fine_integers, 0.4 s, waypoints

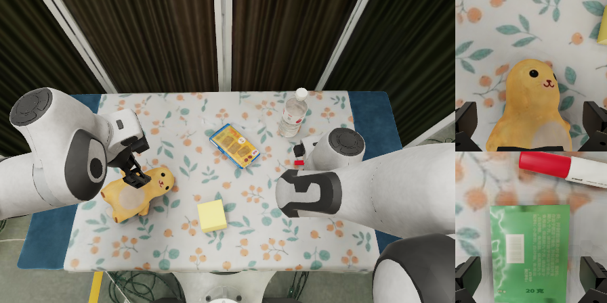R 428 -256 28, 0 0 -100, 20 -98 0, 80. L 440 196 196, 8 -19 -98, -90 -43 0, 85. Camera 191 -33 868, 39 2 -92, 0 -100 -2
42769,-25585,2796,-31241,-3234,-58,7990,43993,19643,19591,25477,-16153,2616,8491

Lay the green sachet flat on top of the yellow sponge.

42846,-25477,545,-31232,-3236,-87,8000,43964,19638,19581,25475,-16147,2624,8500
